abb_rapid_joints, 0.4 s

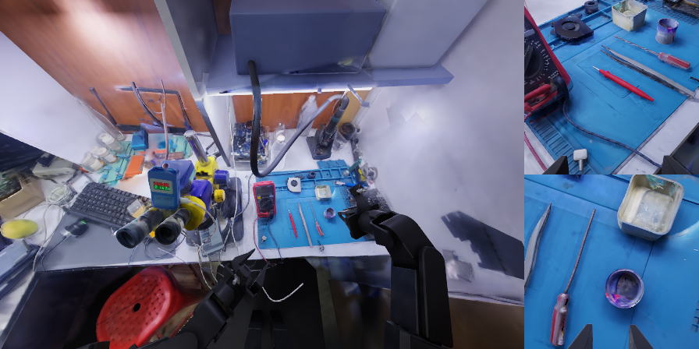R joints 17 4 -19 -111 -15 42 65, 390 -233 127, 49 24 -84, 43 -90 -1, 19. L joints -20 -33 -65 108 6 30 1, 252 34 122, 72 -58 -37, -63 -78 0, 49. Torso joints 0. Base. Camera 219 22 654, 51 2 -86, 3 -100 0
T_ROB_R: MoveAbsJ [16.7,3.9,-19.5,-111.0,-15.3,41.9,65.5], vmax, fine, tool0;
T_ROB_R: g_MoveTo 18.6;
T_ROB_L: MoveAbsJ [-20.2,-33.1,-64.7,108.4,6.0,29.9,0.5], vmax, fine, tool0;
T_ROB_L: g_MoveTo 49.0;
Set_torso [0.0];
Set_base [0.0,0.0,0.0];

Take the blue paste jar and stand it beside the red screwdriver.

T_ROB_R: MoveAbsJ [17.1,3.9,-19.7,-111.3,-15.5,42.0,65.5], vmax, fine, tool0;
T_ROB_R: g_MoveTo 19.8;
T_ROB_L: g_MoveTo 48.7;
Set_base [0.0,-0.1,0.0];
